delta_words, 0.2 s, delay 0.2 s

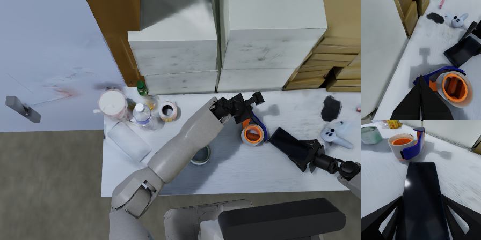R 473 1242 224, -67 55 50, 61 3 79, 82. L 277 1165 379, 68 70 22, 32 0 -95, 0. Camera 1253, 0 96 27, 100 0 0

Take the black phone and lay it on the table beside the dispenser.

R down 3 near 2 tipaway 0 close 41 L down 3 near 3 tipaway 0
